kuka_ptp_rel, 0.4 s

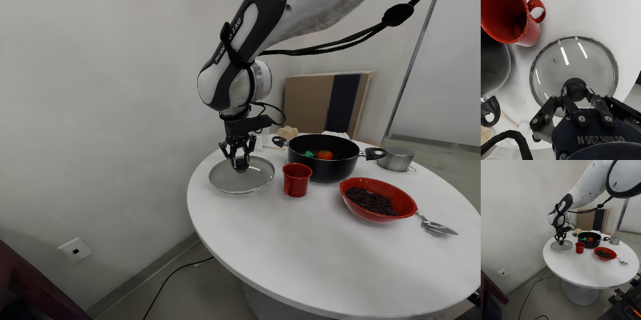R joints 19 56 -9 -69 6 123 9, 735 166 78, -2 -3 -100, -3 100 -3, 45. Camera 245 356 370, 82 -32 -47, -40 -92 -7

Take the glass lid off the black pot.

PTP_REL {A1 0.05, A2 1.43, A3 -0.03, A4 0.71, A5 -0.07, A6 0.66, A7 0.23}
GRIP(4.5)
